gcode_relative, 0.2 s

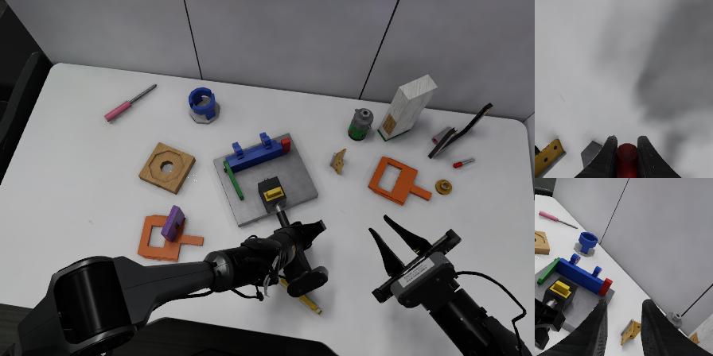R 292 -193 267, 74 65 -20, 66 -63 40, 21. L 322 -79 51, 47 -28 -84, -44 75 -50, 12. Camera 101 -46 870, 38 6 -92, 16 -99 0

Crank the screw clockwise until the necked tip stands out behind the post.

T1 G91 G1 X0.0 Y0.0 Z0.0 A0.0 B0.0 C0.0 S20.8
T2 G91 G1 X-0.9 Y2.6 Z-4.1 A0.0 B0.0 C0.0 S0.0
